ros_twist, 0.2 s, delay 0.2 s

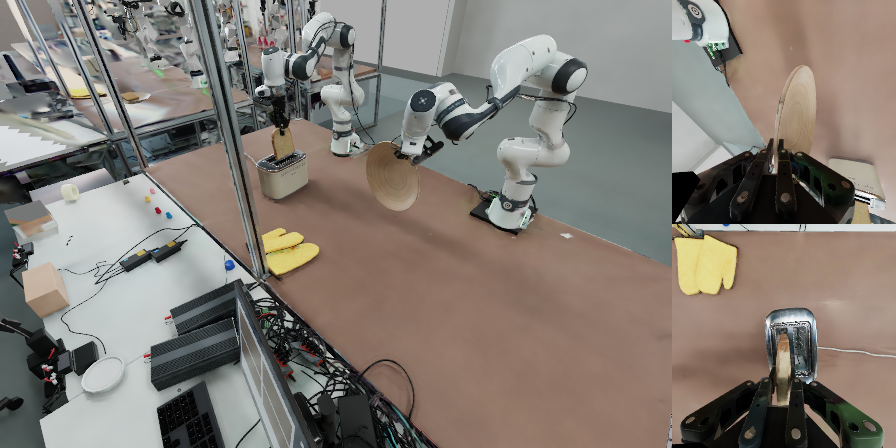R 539 -406 326, -3 -2 -100, 8 -100 2, 21. L 388 204 364, -50 -39 -78, 87 -29 -40, 7. Camera 1385 832 925, -55 -56 -61, -71 70 0

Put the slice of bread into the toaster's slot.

right_twist: {linear: {x: 0.001, y: 0.002, z: 0.000}, angular: {x: 0.03, y: 0.00, z: 0.03}}
right_gripper: {position: 0.020}
left_twist: {linear: {x: 0.001, y: 0.001, z: 0.003}, angular: {x: 0.00, y: 0.00, z: 0.00}}
left_gripper: {position: 0.000}
